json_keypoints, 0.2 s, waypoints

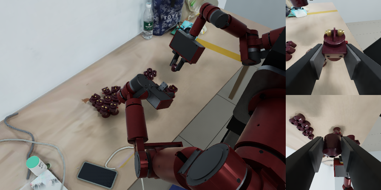R 422 -117 165, 15 44 -88, -95 31 0, 28. L 382 2 110, -21 -81 -55, -97 25 0, 33. Camera 77 584 895, 38 -50 -78, -79 -61 0
{"right": {"points": [404.4, -170.2, 271.4, 444.7, -124.5, 165.4, 399.5, -109.7, 165.2]}, "left": {"points": [407.4, 98.7, 176.4, 356.4, 8.5, 110.3, 407.6, -5.0, 110.5]}}

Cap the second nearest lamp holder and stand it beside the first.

{"right": {"points": [396.8, -169.0, 284.0, 417.0, -113.5, 178.0, 381.1, -112.2, 177.9]}, "left": {"points": [413.5, 72.8, 172.7, 359.3, -13.9, 106.8, 396.6, -28.0, 106.9]}}
